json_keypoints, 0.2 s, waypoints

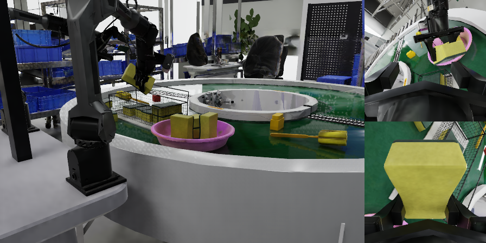R 332 -52 183, 34 52 -79, 68 45 58, 50. L 300 72 296, 38 -86 -34, -78 -10 -62, 84. Camera -315 -960 327, 65 72 -25, 74 -67 0
{"right": {"points": [290.8, -113.9, 277.9, 307.9, -67.5, 163.1, 355.1, -36.5, 203.8]}, "left": {"points": [254.7, 175.3, 336.9, 259.8, 67.1, 263.8, 340.6, 77.1, 328.3]}}

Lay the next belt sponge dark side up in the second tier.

{"right": {"points": [294.3, -96.5, 311.3, 303.6, -8.1, 226.1, 347.7, 1.2, 258.7]}, "left": {"points": [248.1, 170.8, 336.4, 245.1, 58.0, 270.0, 329.6, 68.5, 330.6]}}
